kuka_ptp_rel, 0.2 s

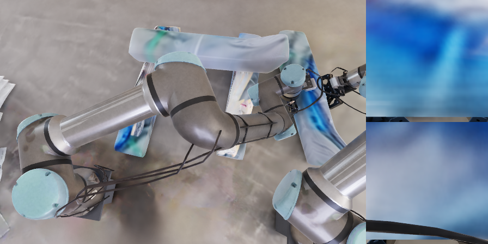R joints 57 -39 102 -136 -76 39, 550 -495 4, -11 36 -93, 96 29 0, 88. L joints 27 -14 53 -151 -94 -171, 516 -378 8, 11 -36 -93, -96 -29 0, 87. Camera 80 34 937, 27 6 -96, 15 -99 -2

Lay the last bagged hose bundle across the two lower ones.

R: PTP_REL {A1 0.21, A2 -0.16, A3 0.28, A4 -0.16, A5 0.06, A6 0.20}
L: GRIP(87.5)
